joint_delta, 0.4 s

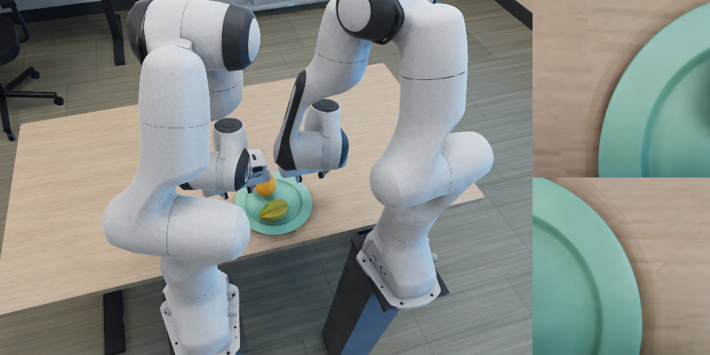R joints 7 26 20 -162 39 190 32, 301 -137 116, 0 5 -100, -1 -100 -5, 58. L joints -23 29 -5 -158 -6 188 23, 312 87 100, 1 -3 -100, 2 -100 3, 61. Camera -409 204 1072, 60 -17 -78, -27 -96 1

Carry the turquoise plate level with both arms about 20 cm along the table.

R529515490526551495464501 L503472499480509493509499
